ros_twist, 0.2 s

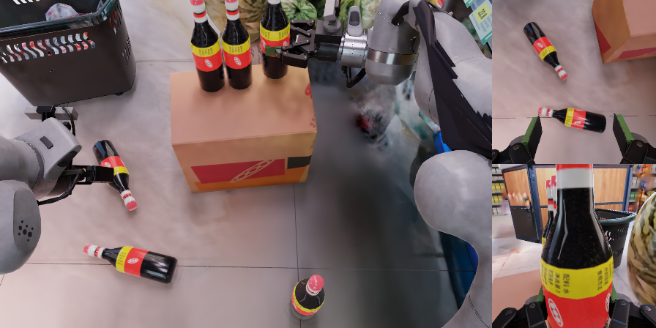R 715 -6 404, 19 98 -1, 98 -19 1, 65. L 345 360 378, 46 -1 -89, 1 -100 2, 88. Camera 3 4 987, 52 6 -85, 3 -100 -5

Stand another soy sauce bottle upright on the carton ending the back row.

right_twist: {linear: {x: -0.002, y: -0.001, z: -0.002}, angular: {x: 0.00, y: 0.00, z: 0.00}}
right_gripper: {position: 0.026}
left_twist: {linear: {x: 0.000, y: 0.000, z: 0.000}, angular: {x: 0.00, y: 0.00, z: 0.00}}
left_gripper: {position: 0.088}
